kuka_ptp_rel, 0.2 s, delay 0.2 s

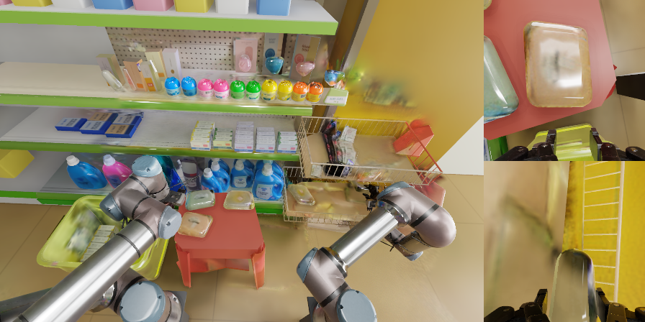R joints 34 -20 86 -199 -39 49, 700 -744 241, 89 8 -46, 45 8 89, 56. L joints 64 -121 132 -101 -91 -105, 297 323 535, 0 0 -100, -98 18 0, 40. Camera -124 36 1320, 69 1 -72, 3 -100 2

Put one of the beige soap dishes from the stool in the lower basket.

R: PTP_REL {A1 0.02, A2 0.00, A3 -0.05, A4 0.02, A5 -0.02, A6 0.01}
R: GRIP(78.0)
L: PTP_REL {A1 -0.02, A2 0.22, A3 0.77, A4 -0.98, A5 0.02, A6 -0.02}
L: GRIP(40.0)
